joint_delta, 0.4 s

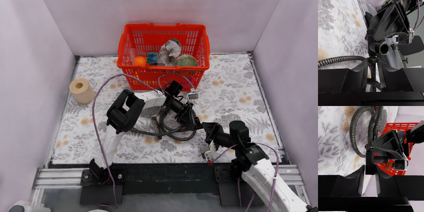R joints 21 22 9 -21 -31 -107, 196 -169 107, 49 73 -48, 28 38 88, 26. L joints -43 131 89 -22 80 13, 211 -113 86, -61 -78 -17, -60 31 74, 23. Camera -185 28 947, 51 1 -86, -1 -100 -3

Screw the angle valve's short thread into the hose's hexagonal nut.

R505497498509510505474 L500500500500500500477
